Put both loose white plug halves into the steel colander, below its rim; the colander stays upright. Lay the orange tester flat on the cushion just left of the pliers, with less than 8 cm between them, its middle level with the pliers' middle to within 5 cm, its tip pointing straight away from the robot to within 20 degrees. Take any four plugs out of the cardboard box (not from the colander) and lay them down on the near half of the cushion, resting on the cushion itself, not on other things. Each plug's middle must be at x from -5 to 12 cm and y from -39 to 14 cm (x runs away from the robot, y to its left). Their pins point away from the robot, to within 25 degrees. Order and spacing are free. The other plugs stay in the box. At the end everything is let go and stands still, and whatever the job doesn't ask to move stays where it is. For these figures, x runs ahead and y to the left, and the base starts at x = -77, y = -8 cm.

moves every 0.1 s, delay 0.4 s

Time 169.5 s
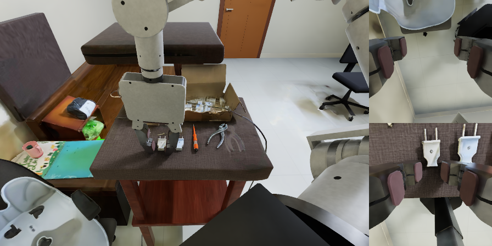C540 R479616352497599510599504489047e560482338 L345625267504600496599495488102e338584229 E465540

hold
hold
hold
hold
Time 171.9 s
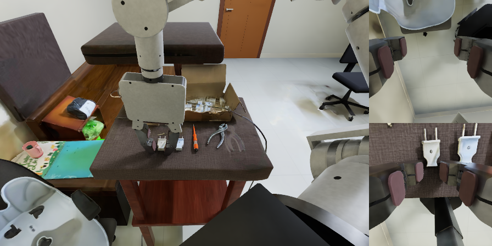C540 R479616352497599510599504489043e560482338 L345625267504600496599495488102e338584229 E465540

hold
R500500500500500500505
hold
hold
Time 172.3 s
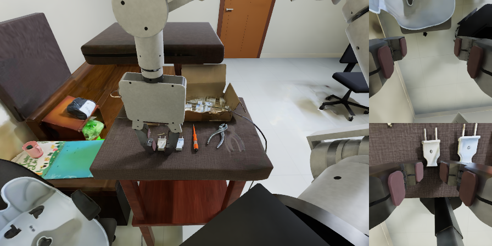C540 R479616352497599510599504489042e560482338 L345625267504600496599495488102e338584229 E465540

hold
hold
hold
hold
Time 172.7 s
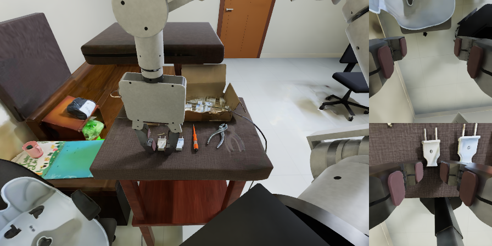C540 R479616352497599510599504489042e560482338 L345625267504600496599495488102e338584229 E465540

hold
hold
R500499500500500500505
hold
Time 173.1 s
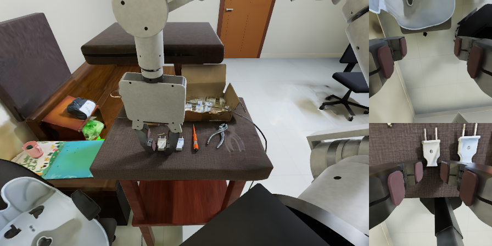C540 R479616352497599510599504489043e560482338 L345625267504600496599495488102e338584229 E465540

hold
hold
R500500500500500500505
hold
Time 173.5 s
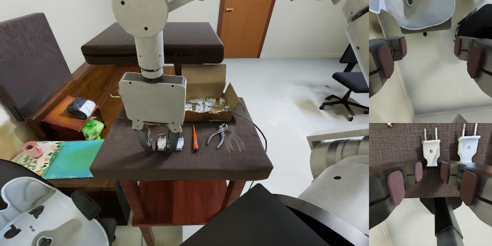C540 R479616352497599510599504489043e560482338 L345625267504600496599495488102e338584229 E465540

hold
hold
hold
hold
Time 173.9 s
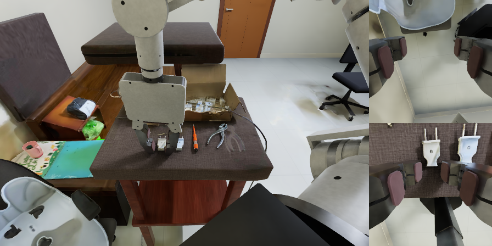C540 R479616352497599510599504489044e560482338 L345625267504600496599495488102e338584229 E465540

hold
hold
hold
hold
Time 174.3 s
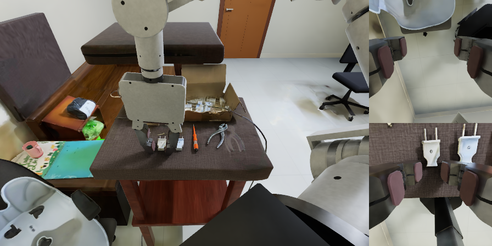C540 R479616352497599510599504489046e560482338 L345625267504600496599495488102e338584229 E465540

hold
hold
hold
R500500500500500500505
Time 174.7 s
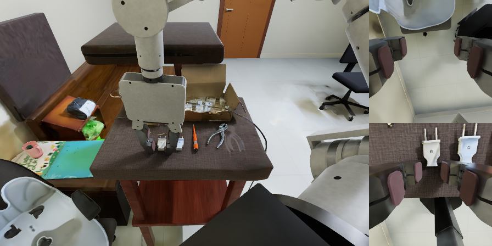C540 R479616352497599510599504489047e560482338 L345625267504600496599495488102e338584229 E465540

hold
hold
hold
hold
